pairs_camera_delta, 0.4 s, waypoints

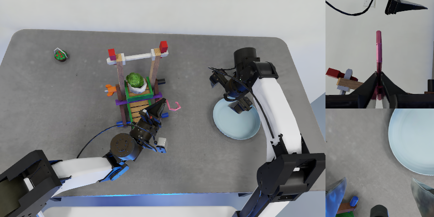R 208 -45 807, -16 19 97, 64 77 -4, 80. L -1 -18 689, 53 -80 26, 11 37 92, 5. Camera 842, 8 -48 -88

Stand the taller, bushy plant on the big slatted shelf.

R: position x=+37 y=-23 z=+39 rotation rx=+4.1 ry=+3.7 rz=-8.1 grip=-1 | L: position x=-7 y=-8 z=-6 rotation rx=-1.3 ry=+7.9 rz=-6.7 grip=-5
